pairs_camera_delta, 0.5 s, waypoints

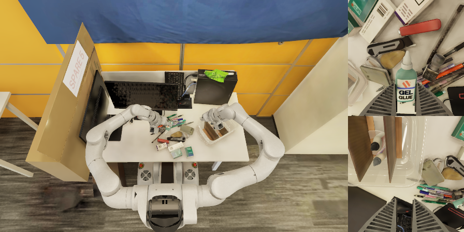R 204 10 1449, -23 8 97, -85 47 -24, 28. L -44 67 1532, 40 24 88, -88 -16 44, 35. Camera 1473, 1 -49 -87

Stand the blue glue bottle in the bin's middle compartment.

R: position x=-106 y=-13 z=-17 rotation rx=+11.2 ry=-6.6 rz=+1.9 grip=+1 | L: position x=-25 y=-8 z=-19 rotation rx=-11.9 ry=-0.8 rz=-27.0 grip=-5
